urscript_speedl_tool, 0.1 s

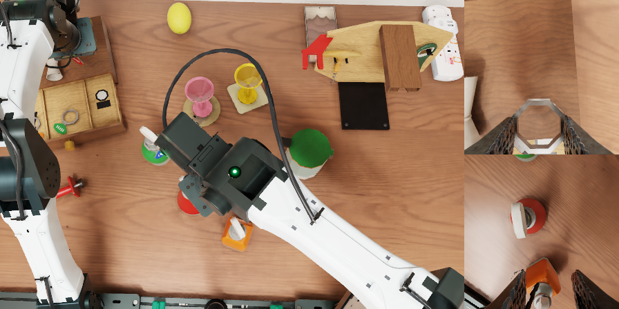R -36 662 180, -18 95 25, 76 -2 65, 33. L -326 741 500, -8 91 41, 98 0 19, 36. Camera 869, 0 95 32, 100 0 0

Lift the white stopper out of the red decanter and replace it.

speedl(in_tool([0.068, -0.054, 0.042, 0.05, -0.23, -0.15]), a=5) # right
rq_move(168) # right
speedl(in_tool([0.000, 0.000, 0.000, 0.00, 0.00, 0.00]), a=5) # left
rq_move(255) # left
